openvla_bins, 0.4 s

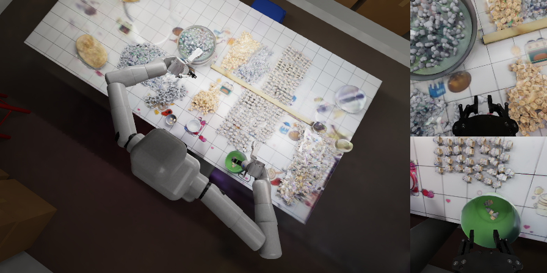R 196 159 1136, -19 0 98, 86 48 17, 41. L -87 -425 1237, 26 -19 95, 71 70 -6, 21. Camera 1303, 0 -13 -99

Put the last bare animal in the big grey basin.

128 128 128 128 128 128 152 122 84 129 133 131 110 0
